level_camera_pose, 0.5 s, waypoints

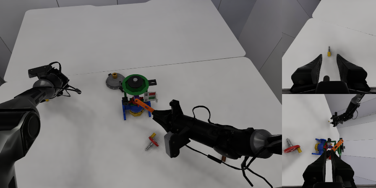R 49 531 316, -75 37 55, -17 -91 38, 10. L -382 643 480, -52 80 32, 75 25 61, 41. Camera 688, 0 80 60, 100 0 0
R512633329425537555483409538010 L405661370448580532575525561041

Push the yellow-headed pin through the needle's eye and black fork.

R507645330421541545458410507000 L405661370448580531575525561042
